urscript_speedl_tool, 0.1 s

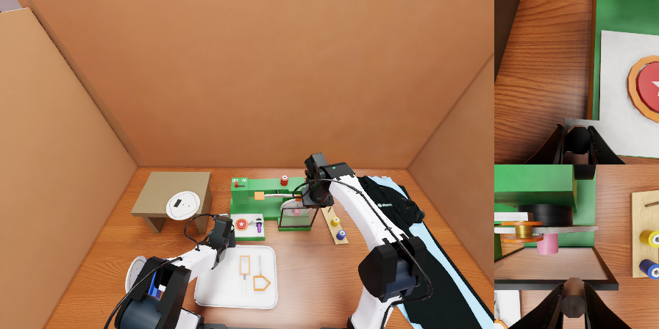R 225 652 421, 0 97 23, 100 0 0, 16. L -124 808 382, -1 77 64, 100 -4 6, 19. Camera 863, -2 71 70, 100 3 0

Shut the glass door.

speedl(in_tool([0.000, 0.000, 0.000, 0.00, 0.00, 0.00]), a=5) # right
rq_move(225) # right
speedl(in_tool([0.000, 0.000, 0.000, 0.01, -0.03, 0.01]), a=5) # left
rq_move(237) # left
